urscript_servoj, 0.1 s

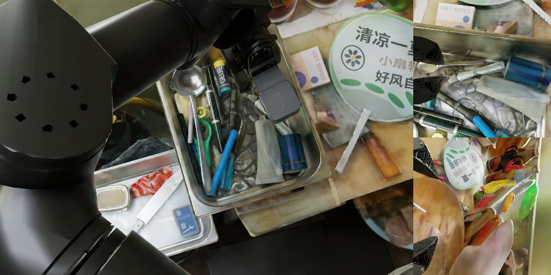R joints 23 -24 -71 -152 3 75 96, 267 -438 278, 75 32 -58, 39 -92 -2, 92. L joints 73 140 52 -95 -7 -23 -44, 446 114 67, 3 -22 -98, -17 96 -22, 17. Camera 167 290 757, 27 -8 -96, -24 -97 1
servoj([0.3944, -0.4146, -1.2362, -2.6525, 0.0567, 1.3103, 1.6803]) # right
rq_move(0) # right
servoj([1.2718, 2.4513, 0.9037, -1.6608, -0.1275, -0.4075, -0.7669]) # left
rq_move(207) # left

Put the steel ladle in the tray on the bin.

servoj([1.1933, 2.4131, 0.8716, -1.6446, -0.1641, -0.5518, -0.8304]) # left
rq_move(204) # left
